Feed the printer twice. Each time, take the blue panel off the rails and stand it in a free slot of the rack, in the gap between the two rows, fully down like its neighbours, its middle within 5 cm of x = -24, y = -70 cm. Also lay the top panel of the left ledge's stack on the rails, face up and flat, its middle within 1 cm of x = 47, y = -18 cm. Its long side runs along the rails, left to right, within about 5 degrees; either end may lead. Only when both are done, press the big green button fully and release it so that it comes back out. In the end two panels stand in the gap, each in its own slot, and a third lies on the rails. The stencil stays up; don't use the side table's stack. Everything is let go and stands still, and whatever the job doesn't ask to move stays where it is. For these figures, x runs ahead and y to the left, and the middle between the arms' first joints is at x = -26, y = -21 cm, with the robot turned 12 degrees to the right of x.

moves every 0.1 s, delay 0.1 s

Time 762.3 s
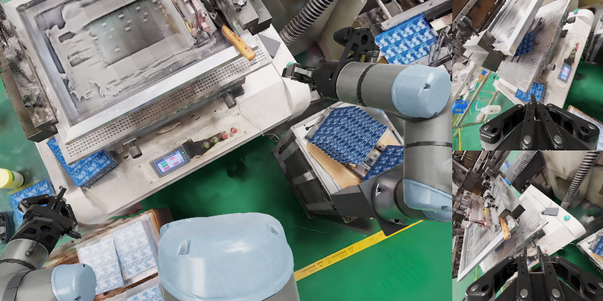C579 R530665328451575545582556496026 L394687259493570571571554454000

R406563484495520526500 L458603491511539526500
R404562489496520527500 L460595509510538530500
R403560493497520527500 L462588526509538533500
R400557499498520528500 L471573549507535533500
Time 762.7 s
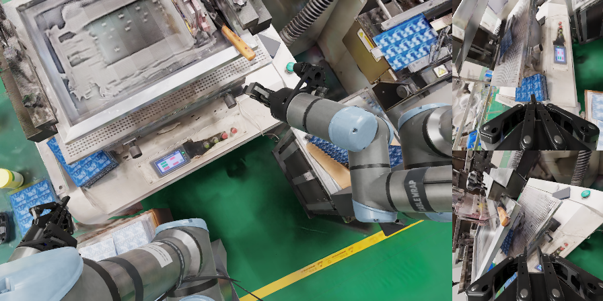C579 R507680323444566551567572481026 L383710257503563577540570441000

R399555504499519527500 L480561567506531533500
R401552511499517525500 L492548565504523525500
R404550518500515522500 L502540558503516518500
R419541521500511516500 L505527540502509511500
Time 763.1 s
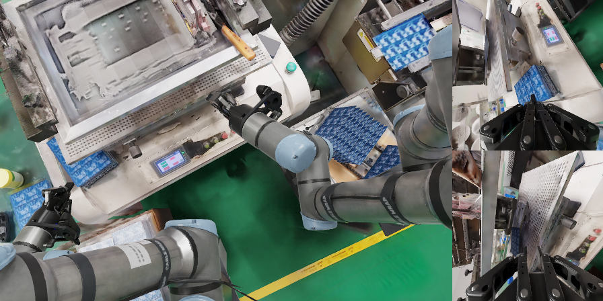C579 R482693323440554559546584470026 L377726269507562578504578438000

R434533523500508511500 L505517525501505506500
R456522519500505506500 L503509513500502503500
R473513513500503504500 L502504507
R486507508 L500502503
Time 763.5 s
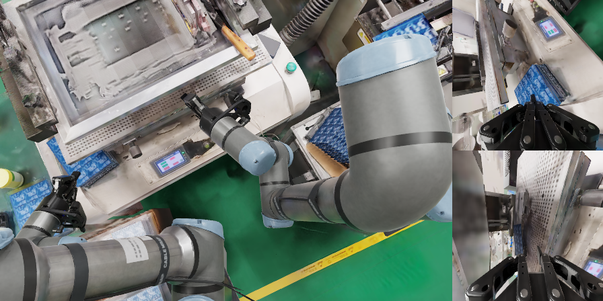C579 R465701327439548563534588467026 L378731277507562578495579439000

R493503504 L500501502
R497502503
R499501502
hold
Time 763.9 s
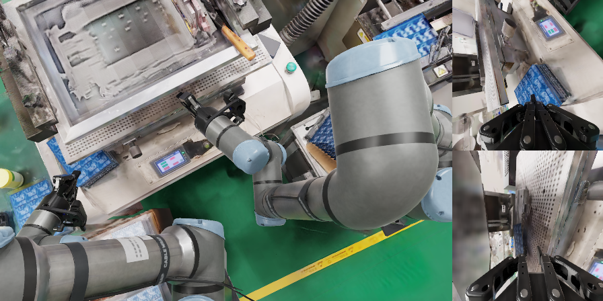C579 R463702328439547564533588466026 L378731277507562578495579438000

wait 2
R490499504500498503500 L508503504
R480498508500496506500 L516506508
R463502516500492507500 L532510516
R449506522500488507500 L545514523
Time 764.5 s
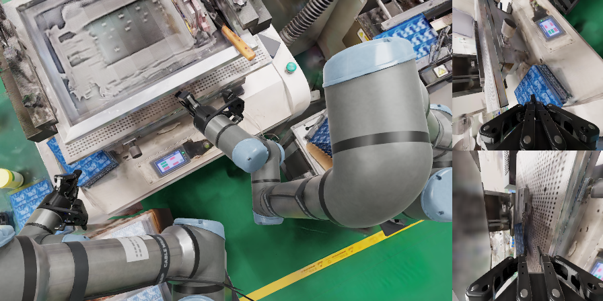C579 R461702329437546563531589466026 L380732278507562578495579438000

R439516531500486501500 L555517528
R433525537501485495500 L561518531
R437523539501488494500 L560516532
R443519539501492494500 L557514532
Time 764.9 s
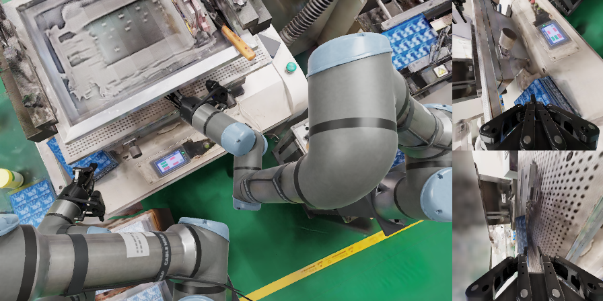C579 R447705335430544556533590470026 L391736285507562578495578438000

R454512533500495496500 L544513525
R464506528500498498500 L532513519
R474503521 L520510511
R481502515 L511507506
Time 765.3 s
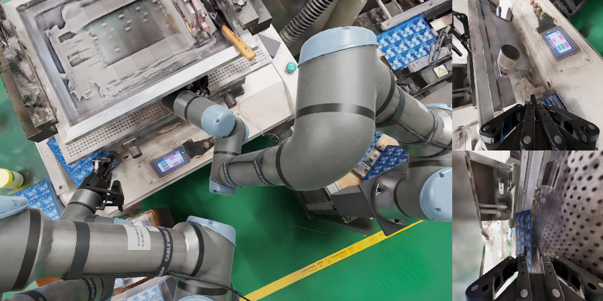C579 R435709343429547552537588472026 L402739292507562578495578438000

R487501510 L506504503
R491501507 L503502501
R495501504 L502501500
R497501503
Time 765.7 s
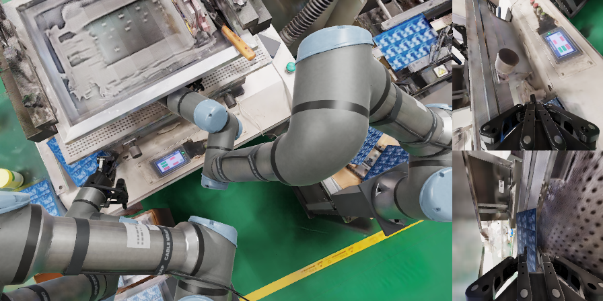C579 R431709346429547552538588472026 L404741293507562578495579438000

R498501501
R499501501
hold
hold
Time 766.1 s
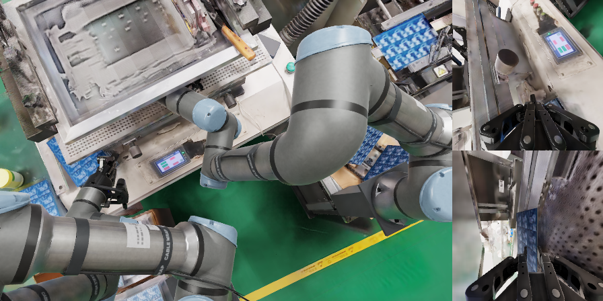C579 R430709346429547552538588472026 L404741293507562578495579438000

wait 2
R501496499502500501473 L495500497
R501492499504500503473 L490500493
R501488499505500506473 L484499488
R502486498506500507490 L478498485
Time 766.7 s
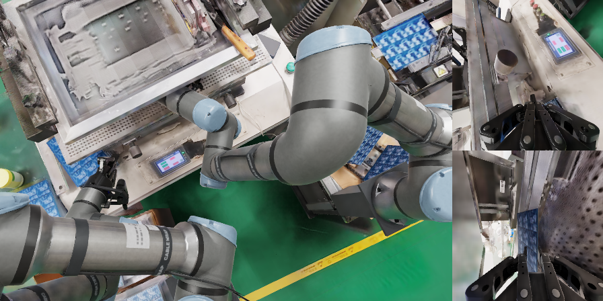C579 R430708346428545553537589473021 L404741292507562578495578438000

R501484498507500508484 L476498484
R500483499507500508492 L476498484
R499483499507500509493 L477498484
R498483500507499509494 L478498484
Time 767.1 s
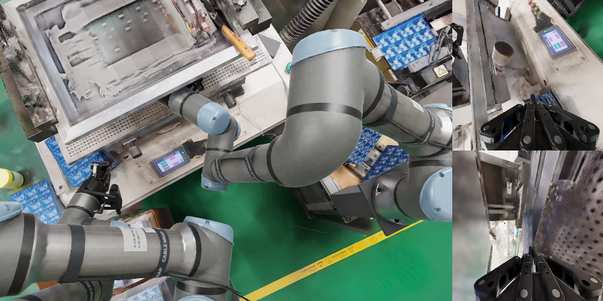C579 R431705346426538555531593478005 L399741288507562578495579438000

R501485501506503508495 L478498485
R505488502505506506500 L478498485
R514492505505515505500 L478499485
R521496507505522504500 L479499485
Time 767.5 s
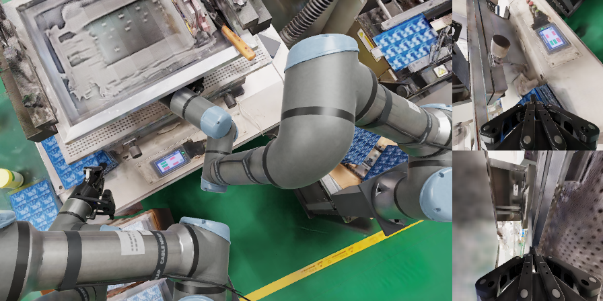C579 R431701347425530558524595482003 L394741285507562578495579438000

R522501507504523504497 L479498485
R521506506503521503497 L479498485
R515506504502515503497 L482496487
R509505502501509502497 L486494490
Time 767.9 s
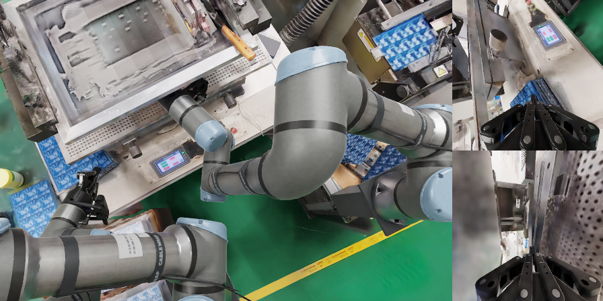C579 R436701349435526572518597481003 L390740281507562578495579438000

R505503500501505501497 L488490486501501500500
R502501499 L488487482
L478488486502507499500
L468489491504512499500
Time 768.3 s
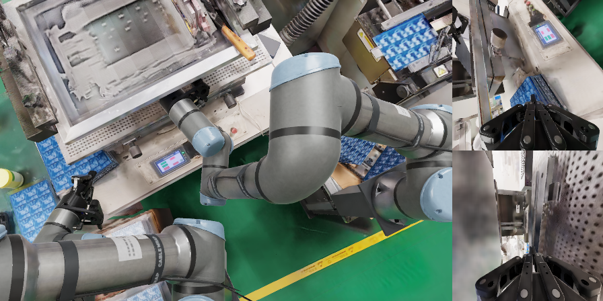C579 R438702350439525576516597481002 L387739277508561578495579439000

L447491500506521497500
L430491506509528496500
L417490510511534494500
L410490513512537493500
